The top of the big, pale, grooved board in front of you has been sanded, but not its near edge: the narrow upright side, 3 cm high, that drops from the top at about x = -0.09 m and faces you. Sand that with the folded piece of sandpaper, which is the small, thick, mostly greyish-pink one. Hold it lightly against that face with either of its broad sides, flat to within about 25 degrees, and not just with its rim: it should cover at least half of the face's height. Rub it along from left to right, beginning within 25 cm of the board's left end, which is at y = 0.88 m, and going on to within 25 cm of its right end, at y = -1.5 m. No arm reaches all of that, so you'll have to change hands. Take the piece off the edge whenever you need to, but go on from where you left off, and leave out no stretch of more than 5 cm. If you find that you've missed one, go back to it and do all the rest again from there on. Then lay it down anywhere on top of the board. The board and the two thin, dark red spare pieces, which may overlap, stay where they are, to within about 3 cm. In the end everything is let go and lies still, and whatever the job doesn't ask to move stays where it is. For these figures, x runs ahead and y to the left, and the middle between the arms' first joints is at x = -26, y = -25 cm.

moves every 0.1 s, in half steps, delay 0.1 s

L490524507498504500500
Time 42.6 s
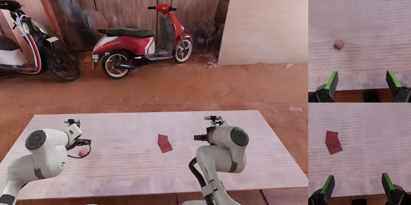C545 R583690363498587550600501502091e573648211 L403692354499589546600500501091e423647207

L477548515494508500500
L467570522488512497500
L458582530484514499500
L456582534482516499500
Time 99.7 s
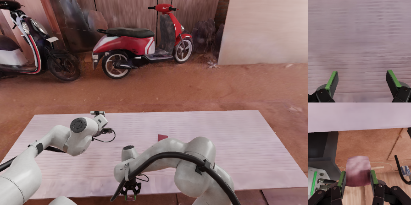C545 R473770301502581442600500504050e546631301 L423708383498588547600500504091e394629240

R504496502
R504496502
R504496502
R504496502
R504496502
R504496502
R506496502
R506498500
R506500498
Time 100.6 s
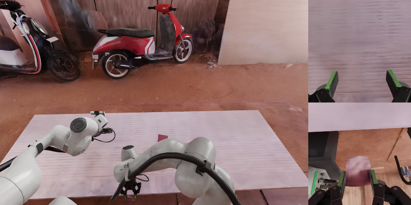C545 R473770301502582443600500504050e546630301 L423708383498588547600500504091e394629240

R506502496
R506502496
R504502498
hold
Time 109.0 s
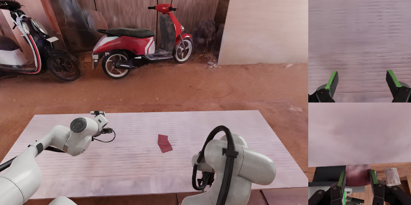C545 R603787312498580441600502499050e582628303 L423708383498588547600500504091e394629240

R622520550504490496490
R624518551504490496490
R626518549504488494490
R626518549504488494490
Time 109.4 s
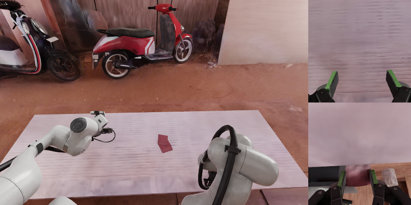C545 R614787312497581441600502499050e586629304 L423708383498588547600500504091e394629240

R628518547504488494490
R628518547502488494490
R628518545502488494490
R628518545502488494490
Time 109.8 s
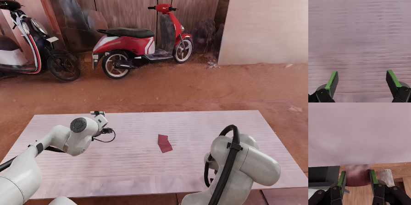C545 R626787313497581442600502498050e589630306 L423708383498588547600500504091e394629240

R630518545502486494490
R630518543502486494490
R630518543502486494490
R630520543502488494490
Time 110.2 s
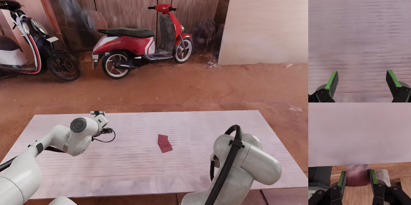C545 R637787313497581442600503498050e593633308 L423708383498588547600500504091e394629240

R630520543500488494490
R630520543500486494490
R630522543500486494490
R628522543500486494490
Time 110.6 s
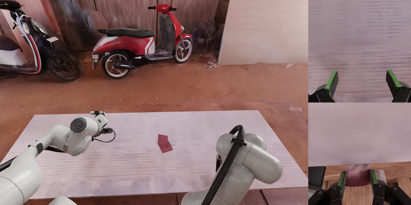C545 R649787313497582442600502498050e597635310 L423708383498588547600500504091e394629240

R628522543500488494490
R628524543500488494490
R622524542500488496490
R612526542500488496490
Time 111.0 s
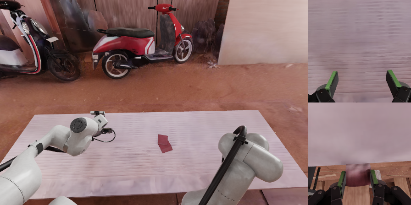C545 R661787314498582442600502499050e601638313 L423708383498588547600500504091e394629240

R600528541500488496490
R578528540502488496490
R568528540502490498490
R564526541502490498490
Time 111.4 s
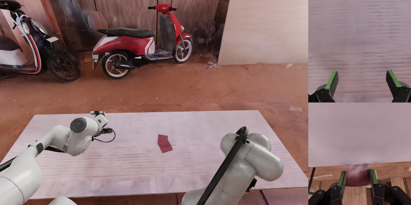C545 R670787314499581442600501499050e605641315 L423708383498588547600500504091e394629240

R562526541502490498490
R562526541502490498490
R560528541502490498490
R560528541502492498490
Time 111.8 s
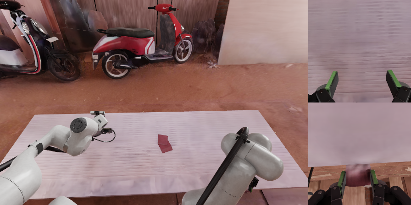C545 R673787314499581441600501500050e606643315 L423708383498588547600500504091e394629240

R560528541502492498490
R554528541504492498490
R546528540504492498490
R540528540504490498490
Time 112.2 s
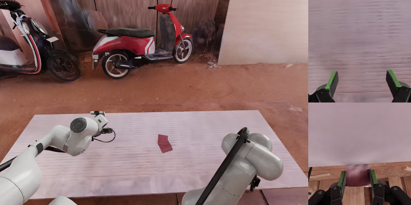C545 R676787315499581441600501500050e607644316 L423708383498588547600500504091e394629240

R538528540504490498490
R536528540504490498490
R536528540504490498490
R536528540504490498490
R536528540504490498490
R536528540504490498490
R550534541504490498490
R564542541504490498490
R586544543504490498490
R604544546504492498490
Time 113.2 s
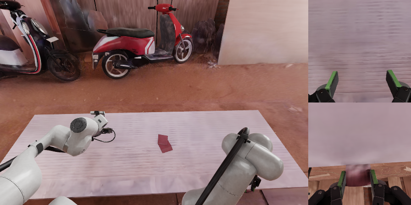C545 R678787315500581441600501500050e608645316 L423708383498588547600500504091e394629240

R612542544504492496490
R616540546504492494490
R614540546504492494490
R610538546504490494490
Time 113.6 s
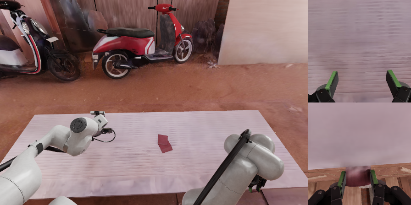C545 R689788315501581442600499500050e613649318 L423708383498588547600500504091e394629240

R610538546504490494490
R610538548504490494490
R610538548504492494490
R612538548504492494490
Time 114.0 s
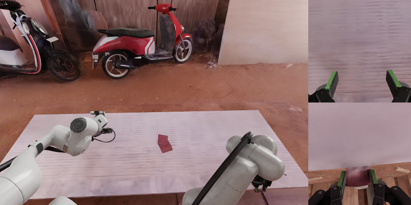C545 R701788315503582442600497500050e617654319 L423708383498588547600500504091e394629240

R612540548504490492490
R612542550504490492490
R610542550504490492490
R609542552504490494490
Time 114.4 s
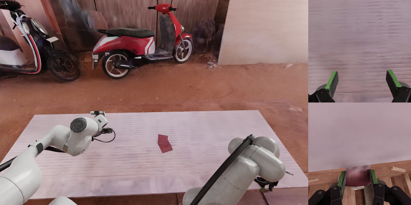C545 R712788316505582443600494500050e622659319 L423708383498588547600500504091e394629240

R609544552504490494490
R609546552506490494490
R609546554506490492490
R609546554506490492490
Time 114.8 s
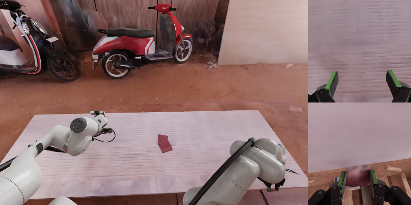C545 R724788316507582443600491500050e627666319 L423708383498588547600500504091e394629240

R607546556506490492490
R607546556506490494490
R603546556506490494490
R595548557508490494490
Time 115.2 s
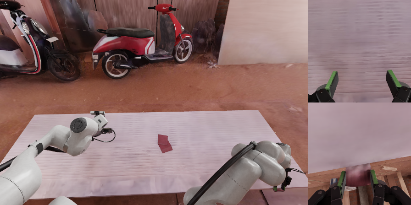C545 R735788317510581442599488500050e631673319 L423708383498588547600500504091e394629240

R583550556508490494490
R563550555508490496490
R553550555508490496490
R549550555508490496490
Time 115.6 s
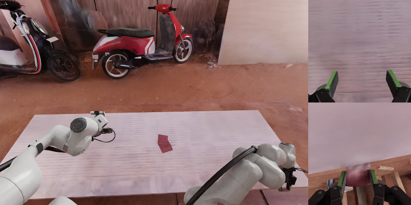C545 R744788317511581442599486500050e635681318 L423708383498588547600500504091e394629240

R547548557508490498490
R545548556510490499490
R545548556510490499490
R545548554510490497490
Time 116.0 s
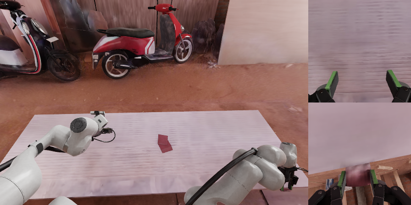C545 R747788317511580441599486500050e637685317 L423708383498588547600500504091e394629240

R545548556510490497490
R537550556510490497490
R531550556510488499490
R525550555512488499490
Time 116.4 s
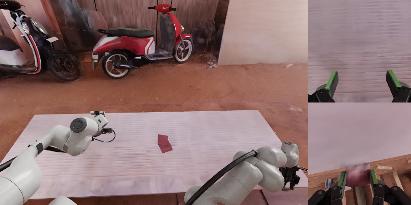C545 R750788318512580441599485500050e638688316 L423708383498588547600500504091e394629240

R523550553512490499490
R521550553512490499490
R519550553512490499490
R519550553512490499490
